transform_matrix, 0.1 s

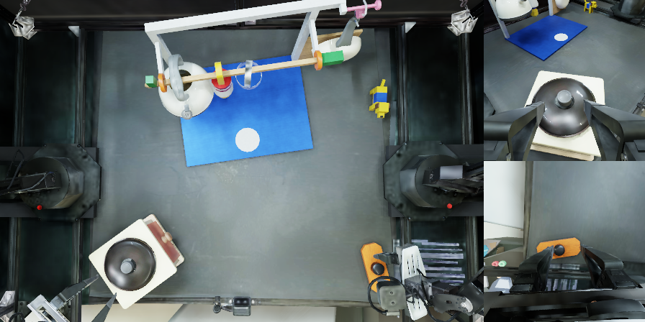R -212 -335 68, 0 42 -91, 99 12 5, 53. L -221 285 185, 61 -60 -52, -70 -71 -1, 46. Camera 3 -10 870, 6 1 -100, 0 -100 -1
right matrix: -0.132 0.991 -0.003 -0.212 0.901 0.121 0.418 -0.335 0.414 0.053 -0.909 0.068; gripper: 0.053
left matrix: 0.365 -0.700 0.614 -0.221 -0.364 -0.714 -0.598 0.285 0.857 -0.005 -0.516 0.185; gripper: 0.046

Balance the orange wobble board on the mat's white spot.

right matrix: -0.169 0.985 -0.048 -0.217 0.909 0.174 0.379 -0.353 0.382 0.020 -0.924 0.065
left matrix: 0.364 -0.700 0.615 -0.221 -0.363 -0.714 -0.598 0.285 0.858 -0.005 -0.514 0.185; gripper: 0.047
